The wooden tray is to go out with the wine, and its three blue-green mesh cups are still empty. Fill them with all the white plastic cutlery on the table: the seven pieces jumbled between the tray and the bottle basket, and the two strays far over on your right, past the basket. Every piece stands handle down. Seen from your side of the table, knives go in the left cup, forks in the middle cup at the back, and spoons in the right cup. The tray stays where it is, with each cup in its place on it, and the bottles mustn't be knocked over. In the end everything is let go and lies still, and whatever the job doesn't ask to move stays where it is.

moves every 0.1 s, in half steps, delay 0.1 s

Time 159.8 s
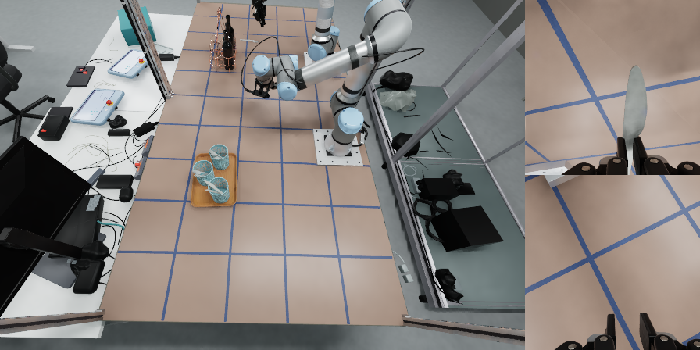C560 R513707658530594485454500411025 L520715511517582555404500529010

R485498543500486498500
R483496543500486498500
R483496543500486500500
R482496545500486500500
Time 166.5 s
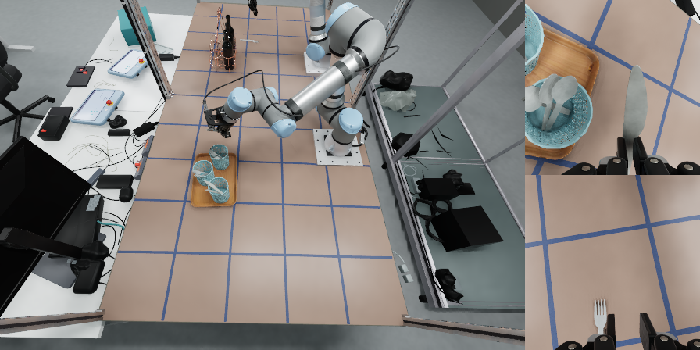C560 R501703684534594494482500402025 L459703418461588527472461588010

L472468261447534530490
L482468268449532526490
L493470282451530522490
L499472302455526518490
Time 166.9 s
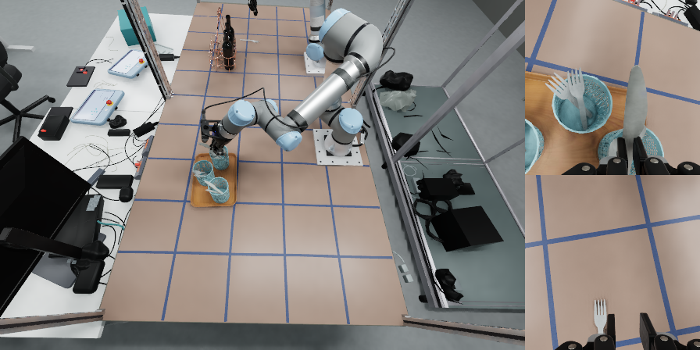C560 R501703684534594494482500402025 L455699390453587515489478597010

L506476326459522515490
L509480352464518511490
L510484382470514509490
L507488414478510505490
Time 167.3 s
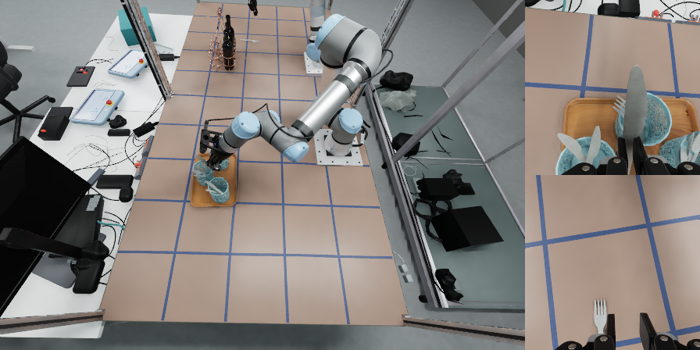C560 R501703684534594494482500402025 L456696370448585505499494600010

L504492444486506502490
L503496468492504502490
L501498482
L502500490
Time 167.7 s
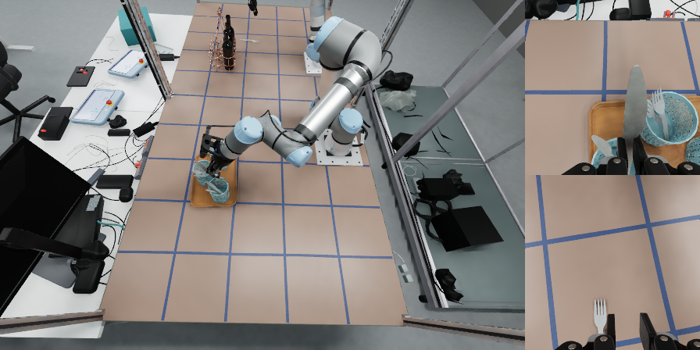C560 R501703684534594494482500402025 L456695363447585501502500600010

L500500494
hold
hold
hold
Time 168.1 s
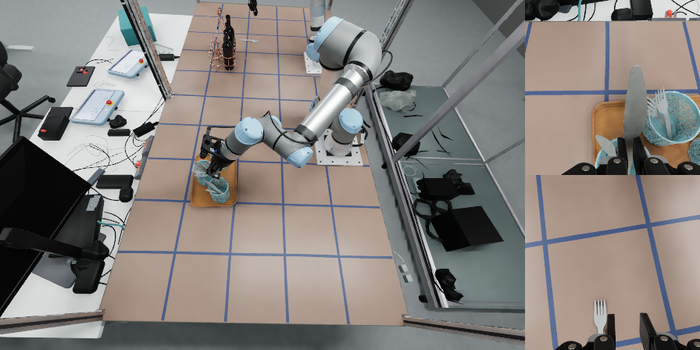C560 R501703684534594494482500402025 L456695362447585501502500600010

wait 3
L500522498
L502578494
L508648492
L520710497
L530730503
L532702509
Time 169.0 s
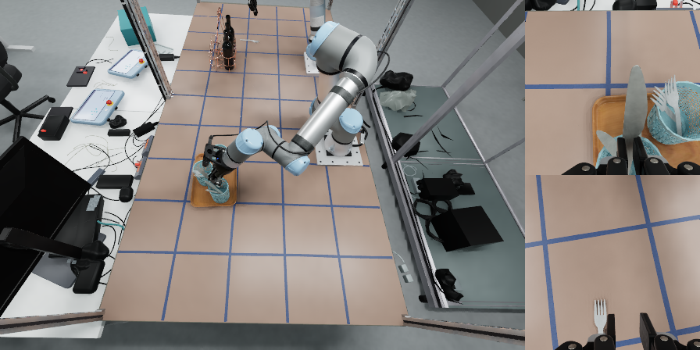C560 R501703684534594494482500402025 L457713361447585501502500600010

L526644511
L518590509
L512548508
L508526504
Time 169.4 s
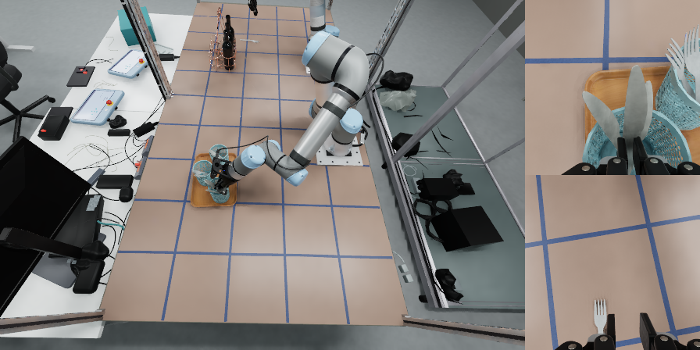C560 R501703684534594494482500402025 L460730362447585501502500600010

L504514504
L504508502
L502504502
hold
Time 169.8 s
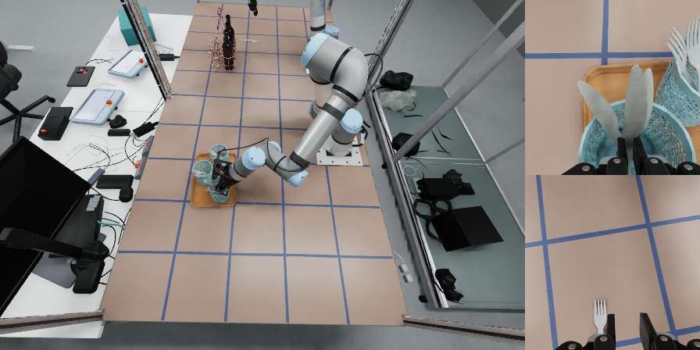C560 R501703684534594494482500402025 L460731362447585501502500600010

hold
hold
L500498500500500498518
L500498500500500498518
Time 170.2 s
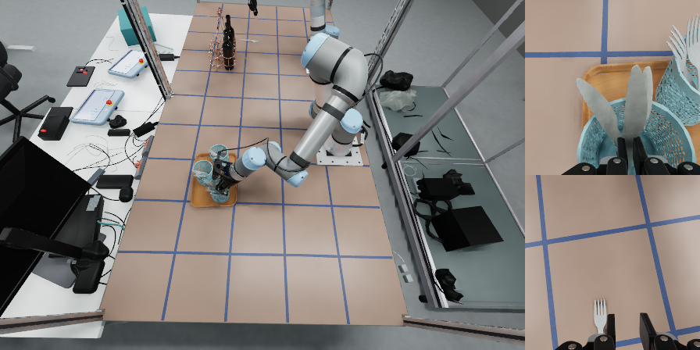C560 R501703684534594494482500402025 L460732363447585501502500600010

L500498500500500500518
L498496498500500500518
L524456497500500500509
L550416496
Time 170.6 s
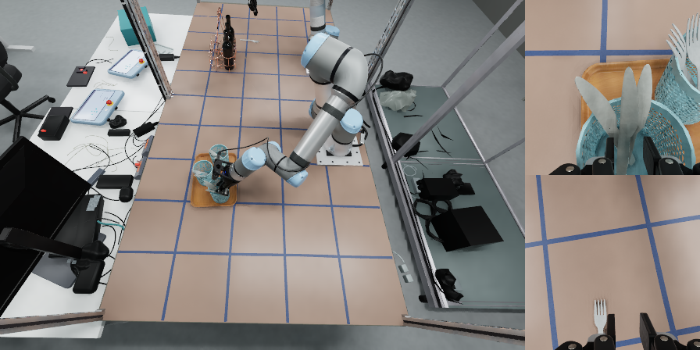C560 R501703684534594494482500402025 L461731363447585502502499600028

L557400524514492498500
L560402552528484493500
L553412578542476489500
L547420594549472484500
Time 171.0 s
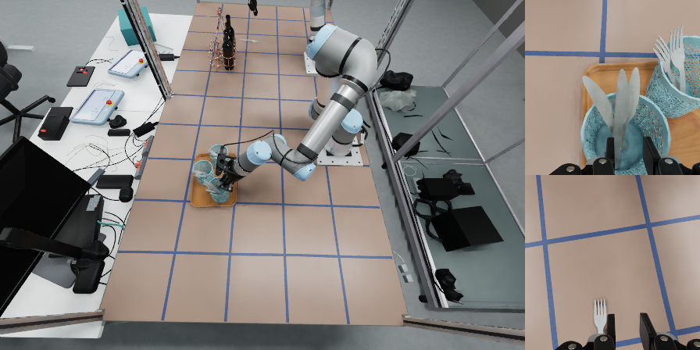C560 R501703684534594494482500402025 L467720366449586505498493600028

L544426603553468480500
L540426607555468478500
L538426609553466474500
L538426611553466472500
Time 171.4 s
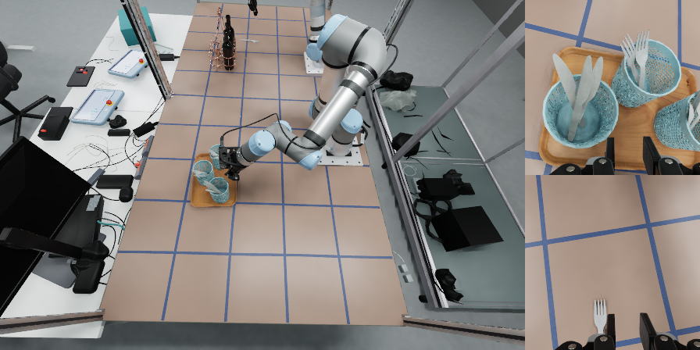C560 R501703684534594494482500402025 L472711378455587518484472595028

L538426611549466468500
L538426611549466466500
L529442583535474473500
L520460557523482481500
